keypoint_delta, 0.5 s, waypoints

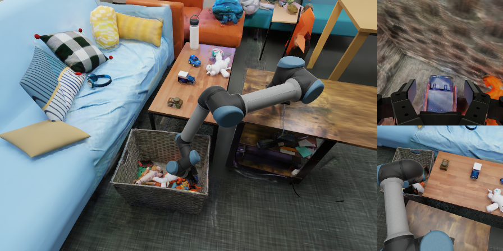R 45 1251 622, 47 85 23, 29 10 -95, 63. Camera 880, 0 76 65, 100 0 0

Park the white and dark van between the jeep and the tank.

R503541504503500496499500504
